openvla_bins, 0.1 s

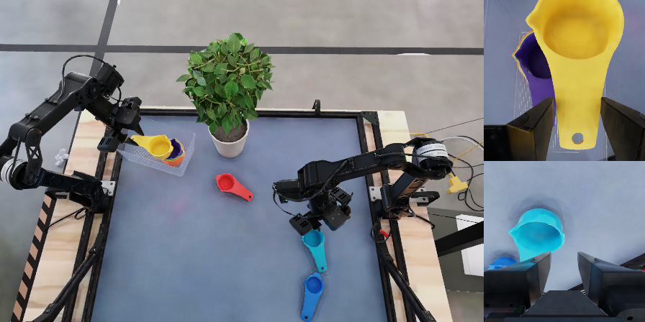R 239 191 976, 24 71 66, 82 -51 25, 30. L -319 -69 1001, 44 51 74, -29 86 -42, 34. Camera 1035, 1 -43 -90

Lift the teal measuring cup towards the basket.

130 133 133 128 127 129 96 131 124 137 128 128 128 0
